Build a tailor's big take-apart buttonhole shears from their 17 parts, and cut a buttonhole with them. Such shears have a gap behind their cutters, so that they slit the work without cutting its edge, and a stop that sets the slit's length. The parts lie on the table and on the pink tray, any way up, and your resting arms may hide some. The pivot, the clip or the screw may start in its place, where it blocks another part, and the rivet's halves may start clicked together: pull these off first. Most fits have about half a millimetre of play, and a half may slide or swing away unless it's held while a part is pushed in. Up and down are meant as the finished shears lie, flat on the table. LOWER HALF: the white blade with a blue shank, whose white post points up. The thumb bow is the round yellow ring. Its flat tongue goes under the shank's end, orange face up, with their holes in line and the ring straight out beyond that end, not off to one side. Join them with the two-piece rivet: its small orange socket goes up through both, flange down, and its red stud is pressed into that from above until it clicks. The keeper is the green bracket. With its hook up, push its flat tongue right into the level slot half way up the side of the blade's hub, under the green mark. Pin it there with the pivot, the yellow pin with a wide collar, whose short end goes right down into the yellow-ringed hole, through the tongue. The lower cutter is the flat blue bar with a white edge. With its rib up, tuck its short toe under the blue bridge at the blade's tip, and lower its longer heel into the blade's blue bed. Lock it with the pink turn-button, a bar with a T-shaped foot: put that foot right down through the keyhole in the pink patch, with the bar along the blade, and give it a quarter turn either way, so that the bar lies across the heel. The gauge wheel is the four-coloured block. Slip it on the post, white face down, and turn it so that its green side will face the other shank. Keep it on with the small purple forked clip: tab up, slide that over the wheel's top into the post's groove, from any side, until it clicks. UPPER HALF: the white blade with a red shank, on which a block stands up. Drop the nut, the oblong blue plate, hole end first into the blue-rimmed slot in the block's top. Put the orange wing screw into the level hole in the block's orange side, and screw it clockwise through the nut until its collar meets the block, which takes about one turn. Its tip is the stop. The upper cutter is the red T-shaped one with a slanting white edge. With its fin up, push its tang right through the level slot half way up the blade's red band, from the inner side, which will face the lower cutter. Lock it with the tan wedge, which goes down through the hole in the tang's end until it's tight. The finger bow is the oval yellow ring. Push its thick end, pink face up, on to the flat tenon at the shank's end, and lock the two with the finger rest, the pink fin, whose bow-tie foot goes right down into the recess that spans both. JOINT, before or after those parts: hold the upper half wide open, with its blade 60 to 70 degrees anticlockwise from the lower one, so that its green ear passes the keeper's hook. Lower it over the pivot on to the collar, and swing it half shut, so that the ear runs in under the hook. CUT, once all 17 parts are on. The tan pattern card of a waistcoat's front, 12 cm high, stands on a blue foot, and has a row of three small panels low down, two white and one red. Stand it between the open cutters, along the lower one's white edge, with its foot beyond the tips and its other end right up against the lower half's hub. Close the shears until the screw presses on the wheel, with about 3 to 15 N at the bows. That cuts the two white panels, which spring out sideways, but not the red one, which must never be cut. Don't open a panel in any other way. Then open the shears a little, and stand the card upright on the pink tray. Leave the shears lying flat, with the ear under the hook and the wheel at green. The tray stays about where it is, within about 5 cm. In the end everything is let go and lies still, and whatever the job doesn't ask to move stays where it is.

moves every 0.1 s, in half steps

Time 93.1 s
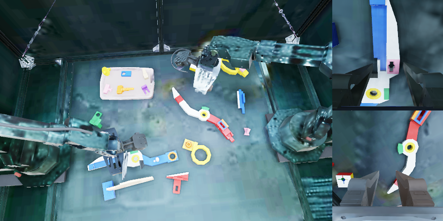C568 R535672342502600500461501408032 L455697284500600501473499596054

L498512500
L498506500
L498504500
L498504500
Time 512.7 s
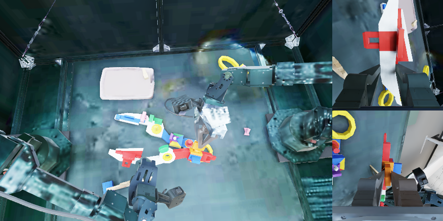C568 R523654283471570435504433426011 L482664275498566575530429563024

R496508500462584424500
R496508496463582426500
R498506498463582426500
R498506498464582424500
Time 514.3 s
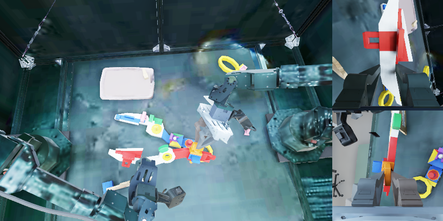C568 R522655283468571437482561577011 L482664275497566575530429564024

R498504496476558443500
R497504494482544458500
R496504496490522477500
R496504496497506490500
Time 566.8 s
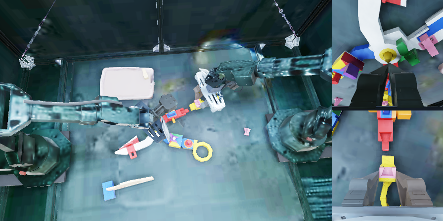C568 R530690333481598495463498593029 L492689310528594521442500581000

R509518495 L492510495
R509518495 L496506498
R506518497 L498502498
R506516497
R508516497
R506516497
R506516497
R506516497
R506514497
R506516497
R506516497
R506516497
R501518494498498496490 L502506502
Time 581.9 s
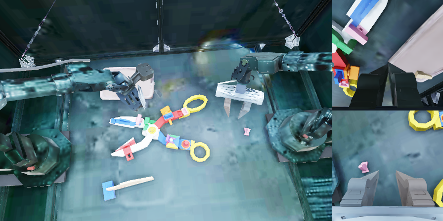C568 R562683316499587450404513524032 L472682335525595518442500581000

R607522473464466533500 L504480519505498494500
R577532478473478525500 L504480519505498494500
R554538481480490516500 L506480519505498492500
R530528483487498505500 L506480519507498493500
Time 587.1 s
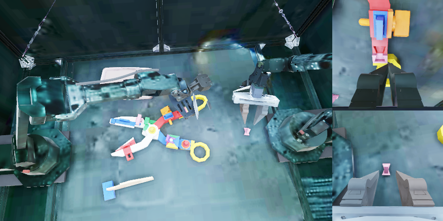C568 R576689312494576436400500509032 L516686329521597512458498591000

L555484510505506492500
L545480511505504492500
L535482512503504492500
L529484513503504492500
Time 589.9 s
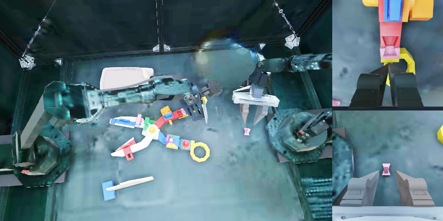C568 R576689312494576436400500509032 L524692328520597511462497592000

L511480513505500490500
L507482513505500490500
L503478510503500492500
L503474508503500492500
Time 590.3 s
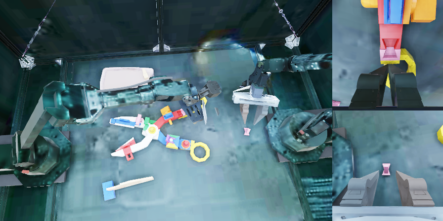C568 R576689312494576436400500509032 L524694328521597511462497592000

L497476508503500492500
L495476508503500492500
L499474508503500492500
L501474508503500494500
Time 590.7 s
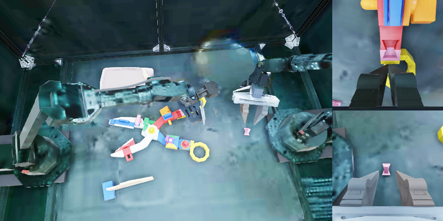C568 R576689312494576436400500509032 L523694327522597511462498592000

L503476510
L505476511
L503476510
L503476510
L503476510
L505474511503500494500
L503476510
L503476510
L505476511
L505476511
L503476510
L503476510
L503476510
L507456511503500494500
L509436513503500494500
L502418522506486499500
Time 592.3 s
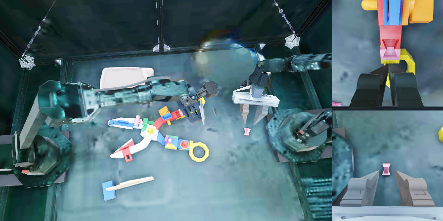C568 R576689312494576436400500509032 L521693327519597511462497592000

L497402534510472501500
L474410554523440506530
L454422572535418514530
L441434582547408509521
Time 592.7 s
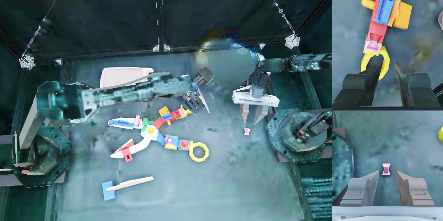C568 R576689312494576436400500509032 L514683335501596528429481568027

L435446588556406506500
L431462587565412497500
L429470587571416489500
L433476582574428481500
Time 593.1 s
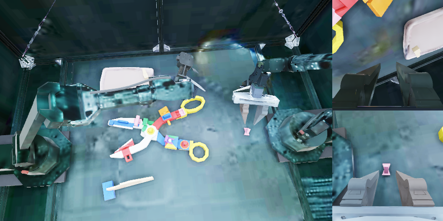C568 R576689312494576436400500509032 L502680349478580556406468508029

L434476580577436476500
L442482572575450472500
L447490567572460469500
L465500551553476475500
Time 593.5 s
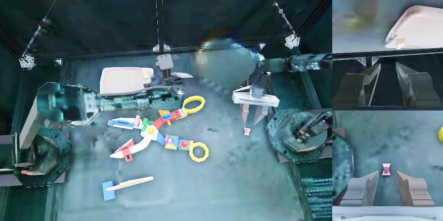C568 R576689312494576436400500509032 L492681358468558575406487469029

L478512536536486482500
L489508525519494492500
L494502519510498497500
L498494516
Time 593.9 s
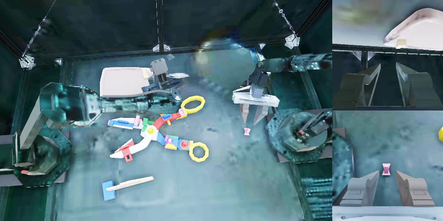C568 R576689312494576436400500509032 L490683361467549581407499463029

L499494514
L499494514
L499494514
L499494514
L499494512
L501494514
L501494514
L499492512
L499492514
L501492514
L501490514
L499498512
L501502514
L499508514
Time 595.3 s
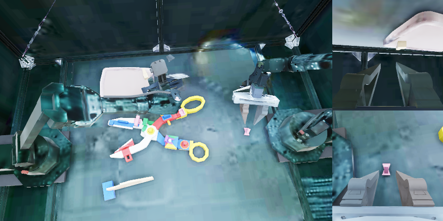C568 R576689312494576436400500509032 L489684361467549581407499463029

L499510512
L499510512
L501506514
L501498514
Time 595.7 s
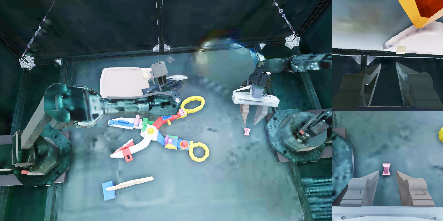C568 R576689312494576436400500509032 L489687361467549581407499463029

L501494514
L501492514
L501492512
L501492512
L501492512
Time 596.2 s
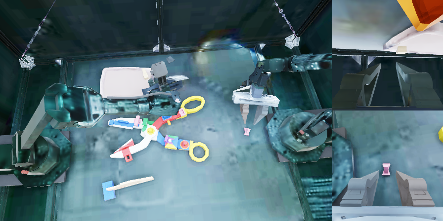C568 R576689312494576436400500509032 L489687362467548581407499463029

L499494512
L499494512
L501494510
L499494510
L499494510
L499494510
L499494510
L499494512
L499494510
L501494506
L504494502
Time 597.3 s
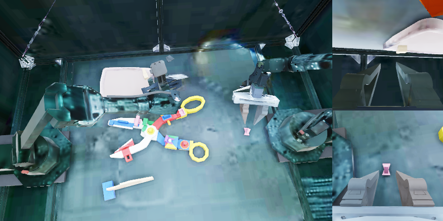C568 R576689312494576436400500509032 L489686363467548581407500463029

L504494502
L504494502
L504494502
L504494502
L504496502
L502496502
L502496502
L502496502
L502496502
hold
L502496502
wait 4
L483498508
L464500516
L464498516
L466498517
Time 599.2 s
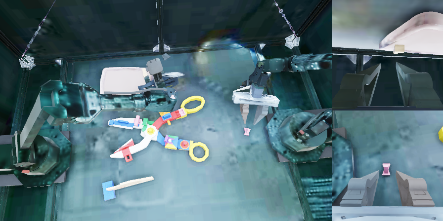C568 R576689312494576436400500509032 L485687365467548581407500462029

L469502511
L467502511
L469502509
L479500504
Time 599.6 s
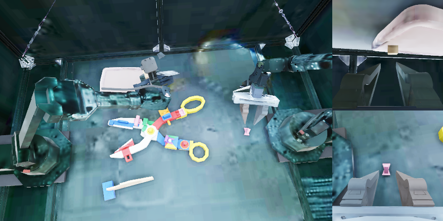C568 R576689312494576436400500509032 L481688367467548581407500463029

L486502503
L490506501
L490512501
L488514501
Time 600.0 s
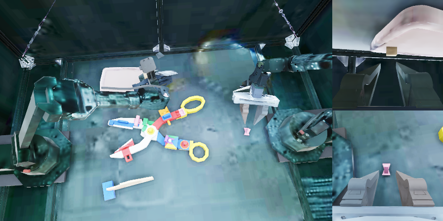C568 R576689312494576436400500509032 L480689368468548582407501463029

L488518499
L488518499
L488514497
L488512497
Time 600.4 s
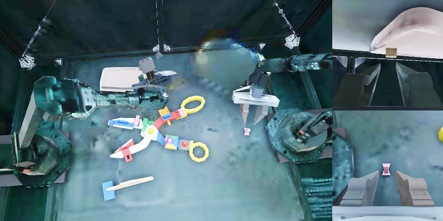C568 R576689312494576436400500509032 L480690368468548582407502463029

L490512497
L490512497
L492512497
L490512497
L490512497
L490512497
L490512497
L490512497
L490512497
L490512497
L490512497
L486516495499500508500
L483520494499500510500
L485520492497500508500
L487516493497500506500
L494510495
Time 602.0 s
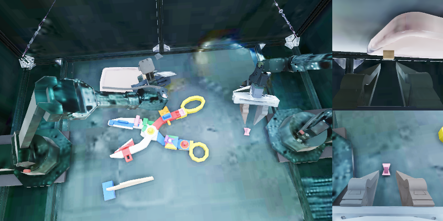C568 R576689312494576436400500509032 L479691368468548582407501463029

L498506498498500502500
L498504498
L498504498
L498506498
L498506498
L498504498
hold
L498504498
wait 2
L498504500
hold
L498504500
hold
L500508500
L500514500
L500516500
L500518500
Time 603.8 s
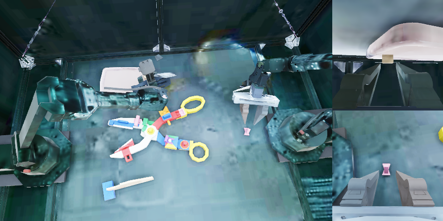C568 R576689312494576436400500509032 L479692368467548581407500463029

L500518500
L502514502
L500510500
L500506500
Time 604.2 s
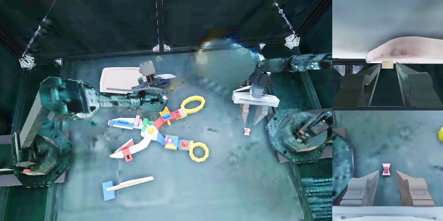C568 R576689312494576436400500509032 L479695368467548581407499463029

L502502502
hold
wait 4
L500502500502498498478
L500502500502500498478
